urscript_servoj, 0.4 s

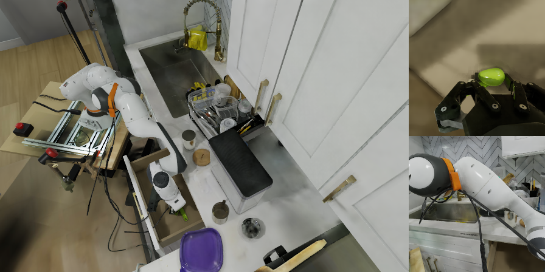R joints -24 56 -18 -82 31 139 -61, 577 -447 -193, 10 1 -99, -7 100 0, 55. Camera 796 -838 1092, -10 55 -83, 98 18 -1
servoj([-0.4209, 0.9797, -0.3109, -1.4328, 0.5480, 2.4287, -1.0697])
rq_move(87)

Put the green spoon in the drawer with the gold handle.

servoj([-0.4205, 0.9777, -0.3110, -1.4345, 0.5481, 2.4257, -1.0705])
rq_move(194)
